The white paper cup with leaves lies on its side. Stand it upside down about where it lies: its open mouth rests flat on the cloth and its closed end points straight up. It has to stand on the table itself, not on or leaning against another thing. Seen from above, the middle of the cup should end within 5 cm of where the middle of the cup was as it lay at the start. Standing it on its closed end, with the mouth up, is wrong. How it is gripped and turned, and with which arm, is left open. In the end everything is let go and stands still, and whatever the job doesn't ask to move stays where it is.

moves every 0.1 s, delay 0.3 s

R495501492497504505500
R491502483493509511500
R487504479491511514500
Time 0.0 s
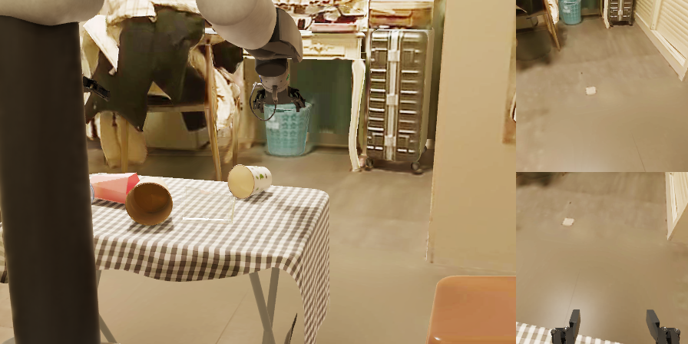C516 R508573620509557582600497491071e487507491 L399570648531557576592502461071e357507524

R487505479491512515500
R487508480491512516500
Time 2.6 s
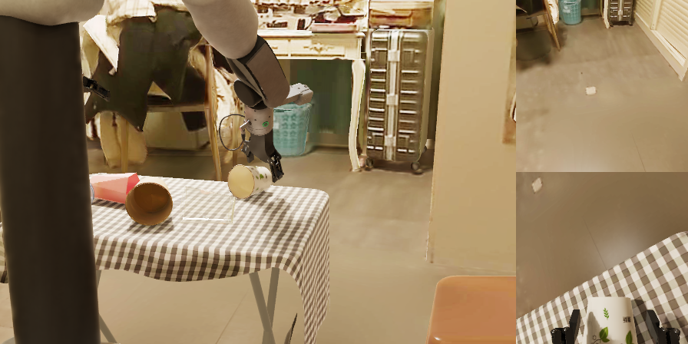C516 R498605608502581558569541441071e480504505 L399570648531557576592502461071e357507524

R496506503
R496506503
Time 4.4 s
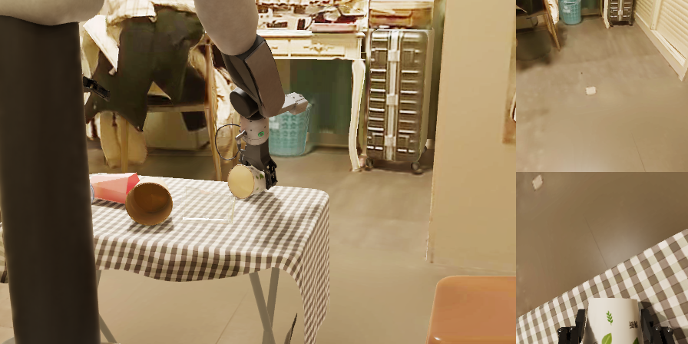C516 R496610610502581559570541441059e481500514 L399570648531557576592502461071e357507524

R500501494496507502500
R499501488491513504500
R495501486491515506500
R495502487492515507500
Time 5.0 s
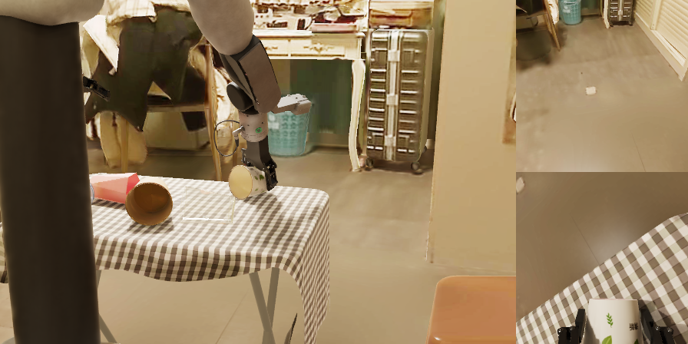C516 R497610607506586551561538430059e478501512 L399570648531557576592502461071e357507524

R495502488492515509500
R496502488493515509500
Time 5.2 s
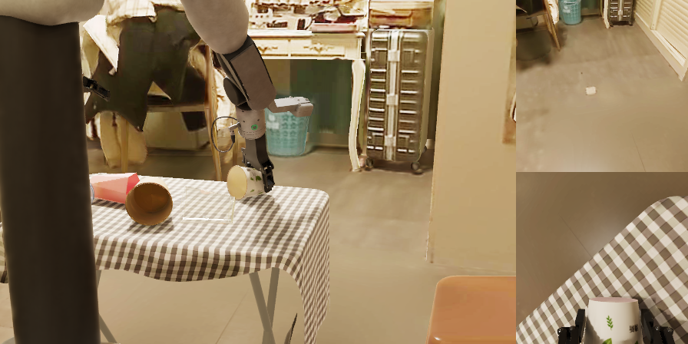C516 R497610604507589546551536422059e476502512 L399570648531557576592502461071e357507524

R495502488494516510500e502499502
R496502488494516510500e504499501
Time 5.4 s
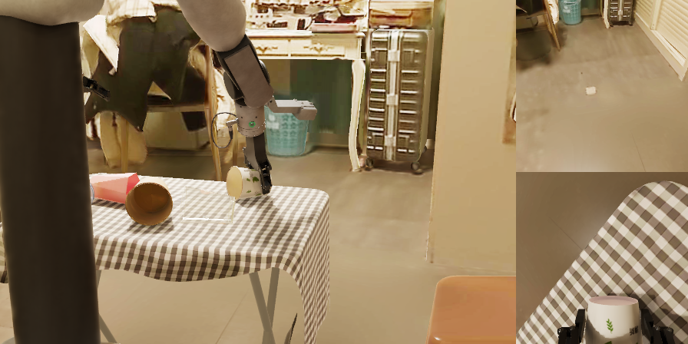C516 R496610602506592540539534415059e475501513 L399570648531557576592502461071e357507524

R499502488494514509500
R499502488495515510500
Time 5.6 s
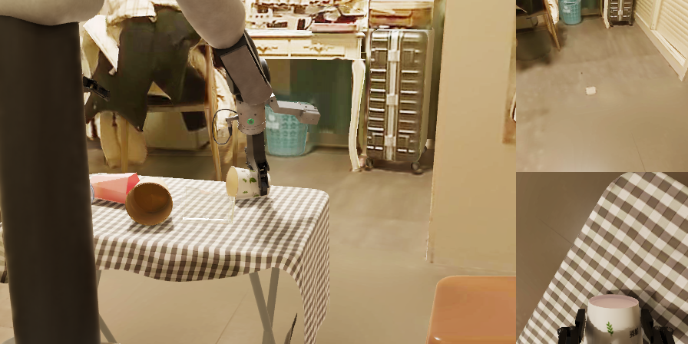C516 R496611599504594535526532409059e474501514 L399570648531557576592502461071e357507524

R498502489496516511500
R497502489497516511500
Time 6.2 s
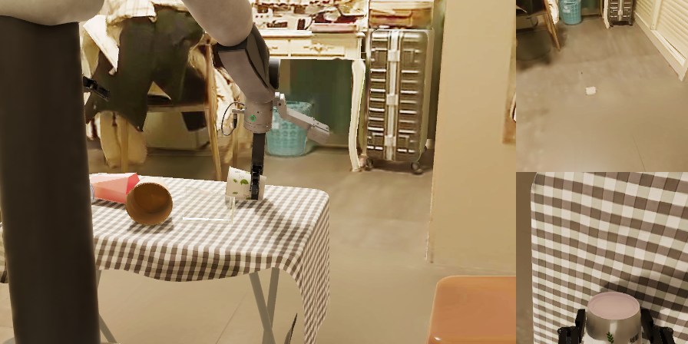C516 R495611593493596526488525404059e476500515 L399570648531557576592502461071e357507524

R496503491500516511500e503506489
R495503491501516511500e502507486
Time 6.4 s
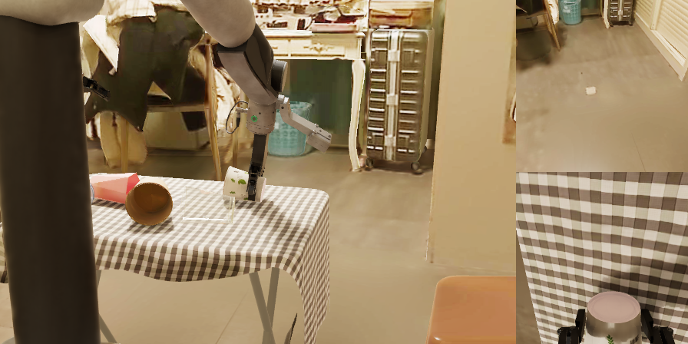C516 R494611592488596527475524406059e475500514 L399570648531557576592502461071e357507524

R499503489501514509500
R498503490502515510500
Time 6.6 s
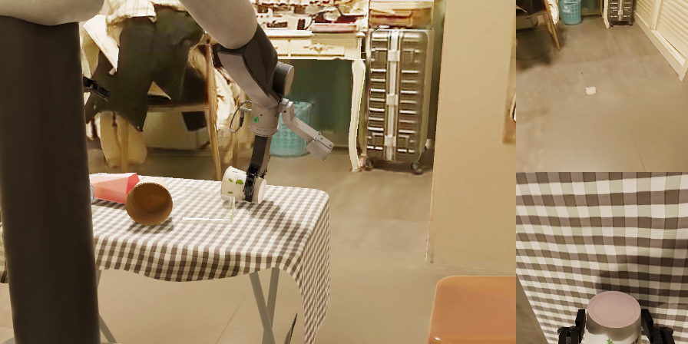C516 R493611590483594529462521410059e475501513 L399570648531557576592502461071e357507524

R496503491503516510500
R495504491504516510500
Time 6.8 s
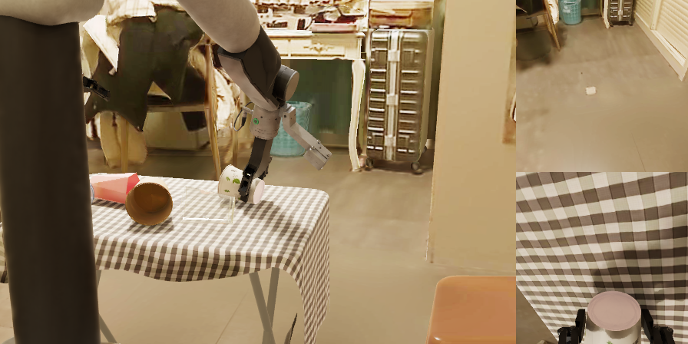C516 R492612589480592532451519415059e476502511 L399570648531557576592502461071e357507524

R494504492504516510500
R495504492504516510500
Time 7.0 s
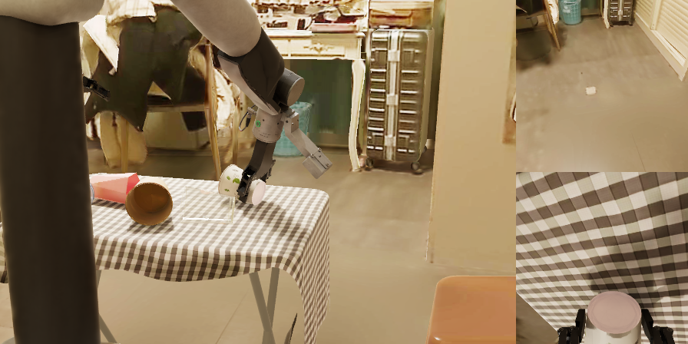C516 R492612588477590537441517421059e475503508 L399570648531557576592502461071e357507524

R495504493505516509500e494507483
R495503494506516509500e494507481
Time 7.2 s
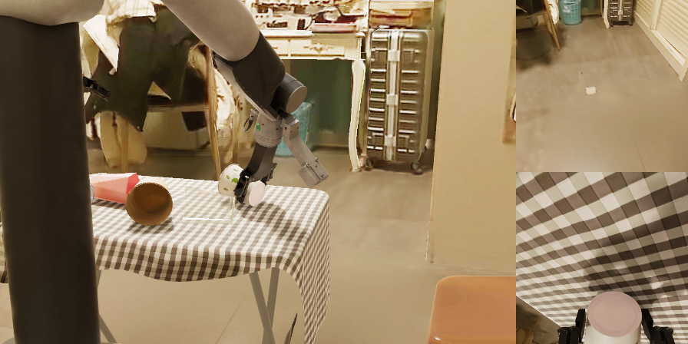C516 R492612587475587543431515429059e473504506 L399570648531557576592502461071e357507524

R496504492506515507500
R496504493506516507500
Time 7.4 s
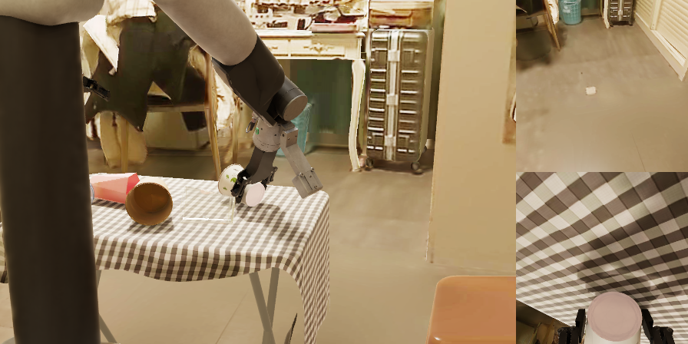C516 R491612587475583549422512439059e471505504 L399570648531557576592502461071e357507524

R496499497503504499500
R498494501500491489500
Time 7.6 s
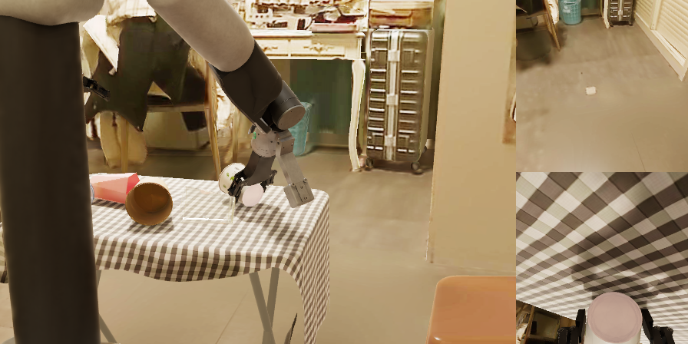C516 R491612587476579556415510449059e470507501 L399570648531557576592502461071e357507524

R501490506501487485500e500504485
R502490509502487485500e505504485
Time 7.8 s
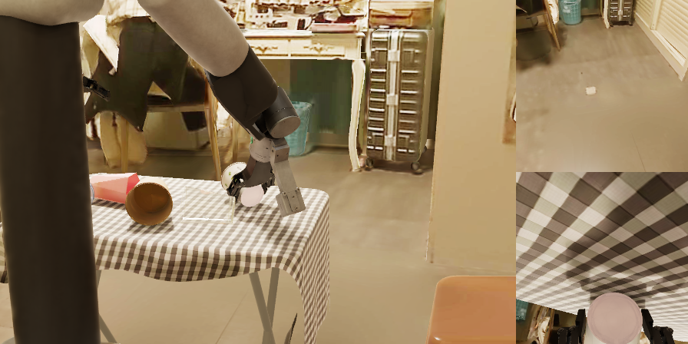C516 R491612586479576561410510457059e468507499 L399570648531557576592502461071e357507524

R502495505500486484500
R503495507500487485500
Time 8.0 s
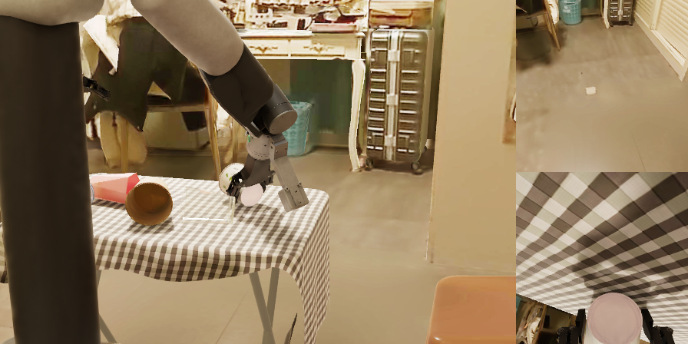C516 R491611587481578560415518450059e466508497 L399570648531557576592502461071e357507524

R503493509501487485500
R503492509501487485500e512503489
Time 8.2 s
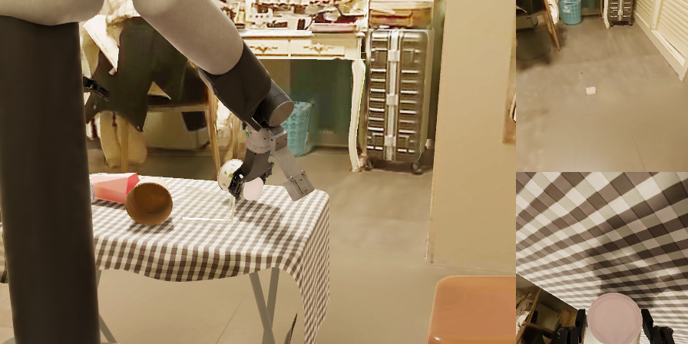C516 R491609588484579559423527442059e467508494 L399570648531557576592502461071e357507524

R502492509501487485500e515503488
R503493507501486484500
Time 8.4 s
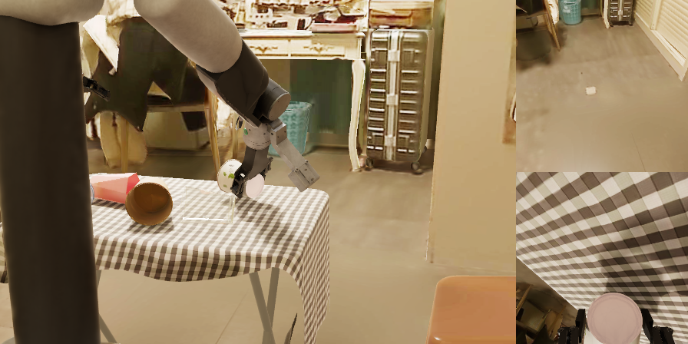C516 R492608590488581557432535436059e468509493 L399570648531557576592502461071e357507524

R502493507501487485500
R501492508501487485500
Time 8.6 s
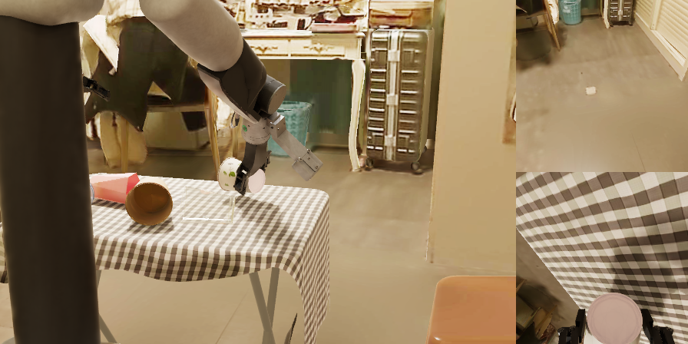C516 R493606592491582557442542430059e470509492 L399570648531557576592502461071e357507524

R501492509501487485500e515500495
R501492509501487485500e517500496
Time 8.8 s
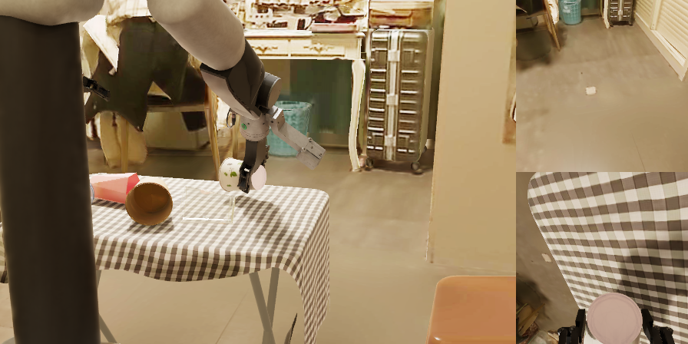C516 R493605593495582557455549425059e472509490 L399570648531557576592502461071e357507524

R502493508501486484500
R501493510501487485500
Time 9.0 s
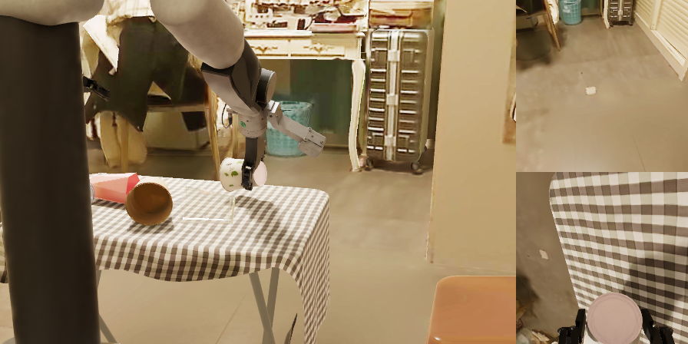C516 R494604594499582557467553422059e474509490 L399570648531557576592502461071e357507524

R501493510501487485500
R501493511501487485500
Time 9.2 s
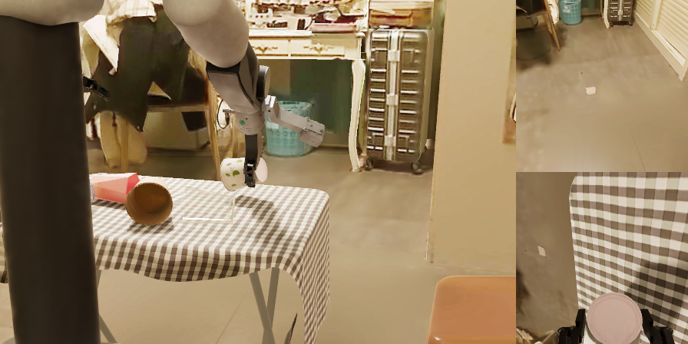C516 R495603596503582557481557420059e477509489 L399570648531557576592502461071e357507524

R500494510501487486500
R500493510501487486500e514497503
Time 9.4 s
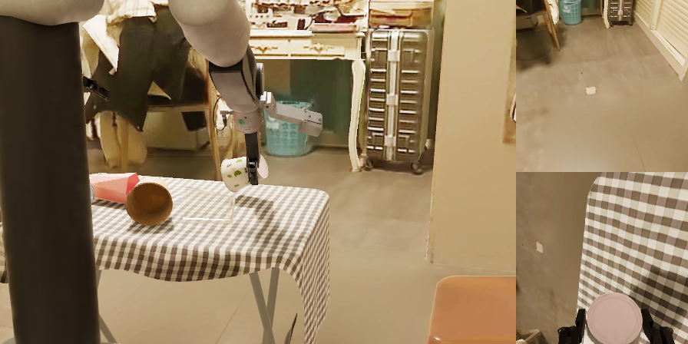C516 R495602597507581558495558419059e479509489 L399570648531557576592502461071e357507524

R501494509501487485500e515497503
R501494510501487484500
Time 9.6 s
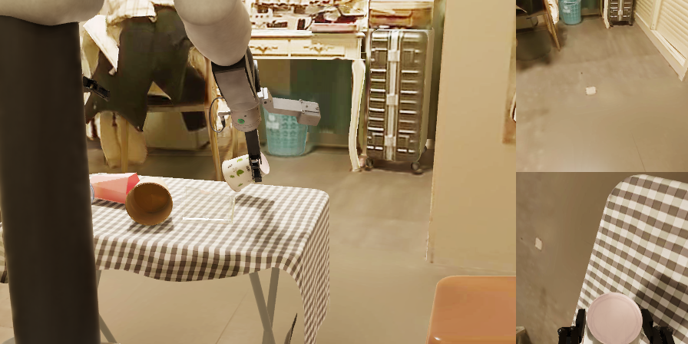C516 R495600599510580559509558419059e480509490 L399570648531557576592502461071e357507524

R500495510501487485500
R499496510501487486500
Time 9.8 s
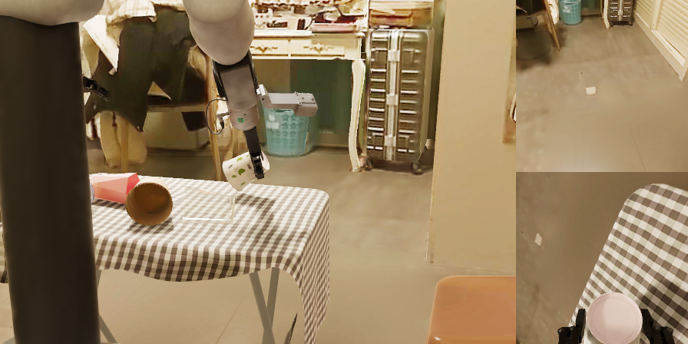C516 R496599601513579560523557421059e483508490 L399570648531557576592502461071e357507524

R500497509501487485500
R500497509501487485500
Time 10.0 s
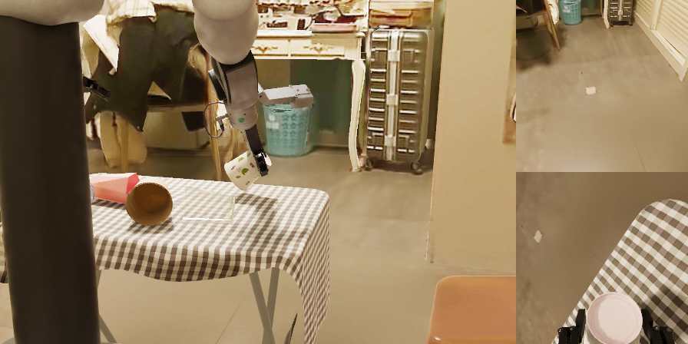C516 R496598603516577562537554424059e485508491 L399570648531557576592502461071e357507524

R499498509501487485500
R500498510501487485500
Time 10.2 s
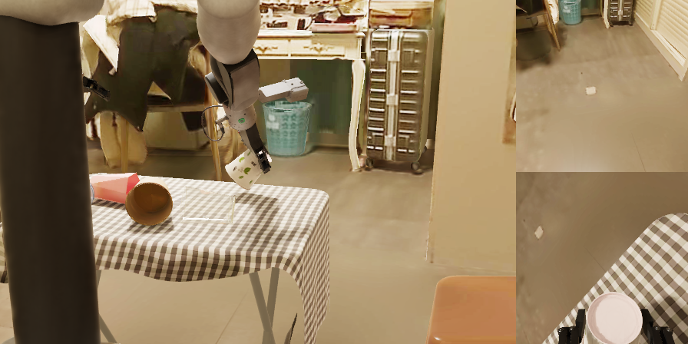C516 R496598604519574564549550428059e486507492 L399570648531557576592502461071e357507524

R499499509500487486500
R500499509500487486500
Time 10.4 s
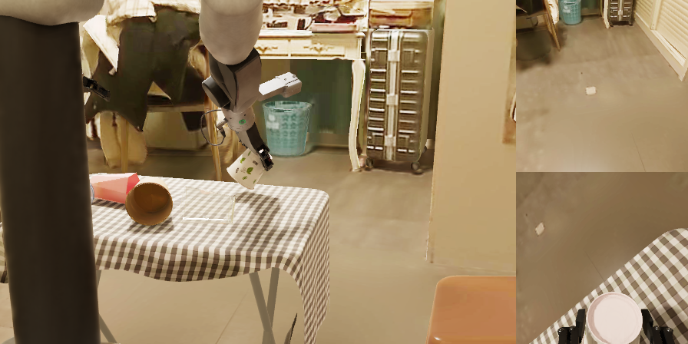C516 R497597606521572567561544434059e487507494 L399570648531557576592502461071e357507524

R500499510501487485500
R500500509501487485500
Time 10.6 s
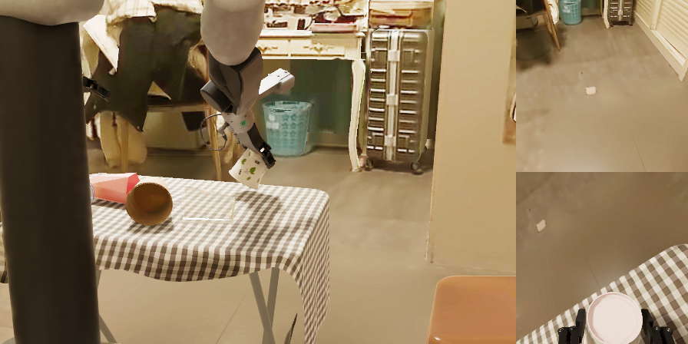C516 R497597608522569569571537440059e488506495 L399570648531557576592502461071e357507524

R498500506500492492500
R498501506501493492500
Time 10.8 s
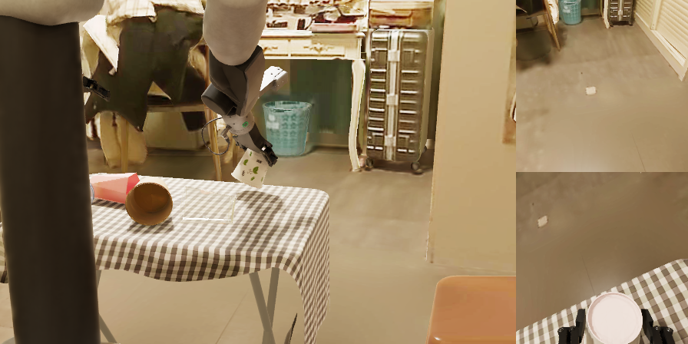C516 R497597609523566571580529448059e489506497 L399570648531557576592502461071e357507524

R498501508501489488500
R497502505500492492500
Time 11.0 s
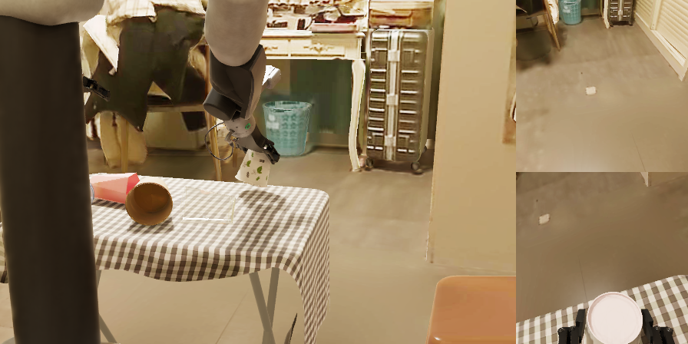C516 R497597610523564573586521454059e489505499 L399570648531557576592502461071e357507524

R498500506501493491500
R497500508501489487500
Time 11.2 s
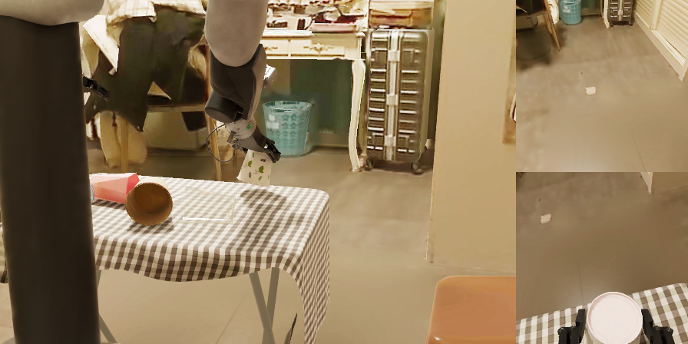C516 R498598612523562575590515460059e489504501 L399570648531557576592502461071e357507524

R496501506500492492500
R498499504500498498500
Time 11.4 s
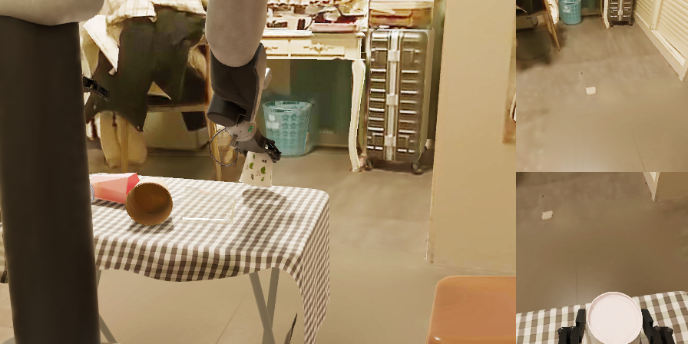C516 R498598612523560576593509465059e488504502 L399570648531557576592502461071e357507524

R497499502
R497499501
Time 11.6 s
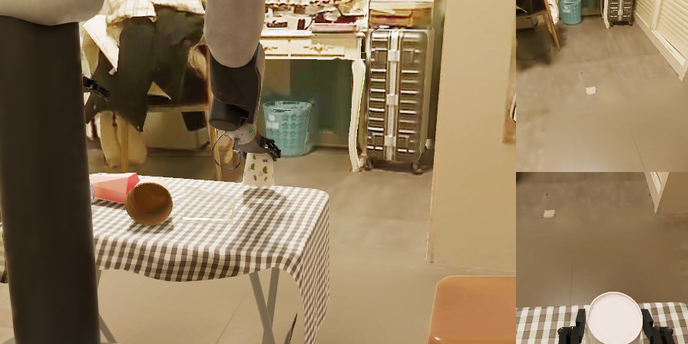C516 R497598613523558578596501472059e488503504 L399570648531557576592502461071e357507524

R498499501
R498499501
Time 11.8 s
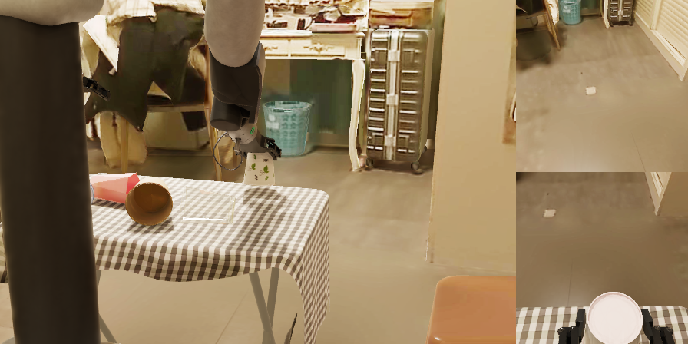C516 R498598614523558578596500472059e487503505 L399570648531557576592502461071e357507524

hold
hold
hold
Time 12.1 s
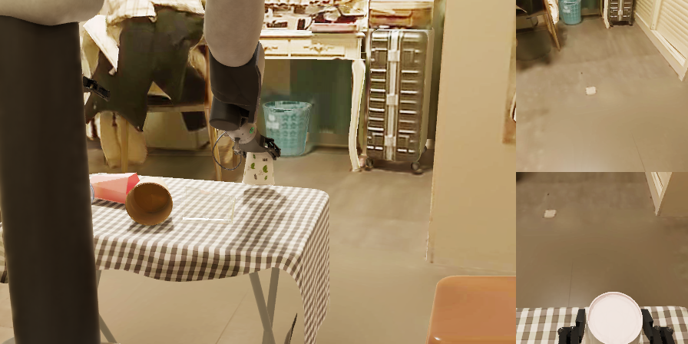C516 R497598614522558579596500472059e487503505 L399570648531557576592502461071e357507524

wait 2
R498506496
R497511492
R497509493
R498506493
R497506492
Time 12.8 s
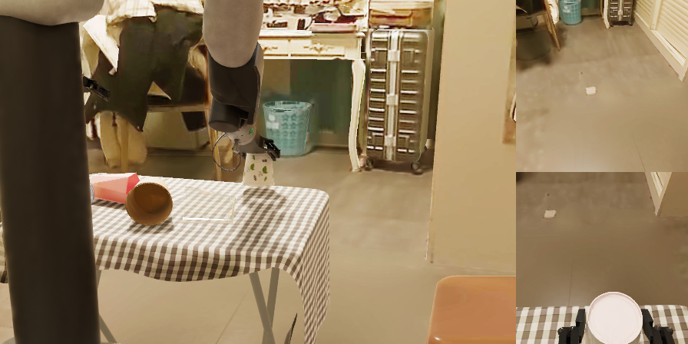C516 R497599613523557579596500472059e486503505 L399570648531557576592502461071e357507524

R497506492
R497505493
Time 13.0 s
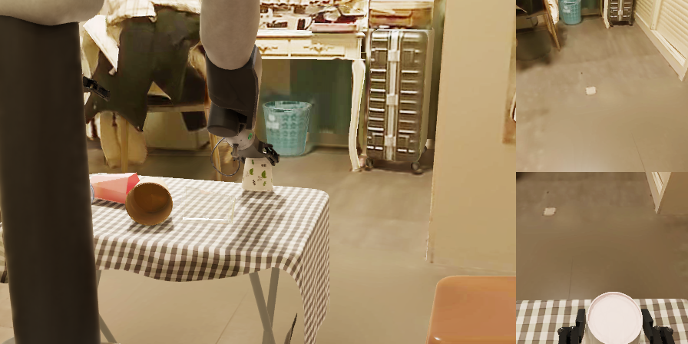C516 R496601612523558579596500472059e485503505 L399570648531557576592502461071e357507524

R497504492
R497505492
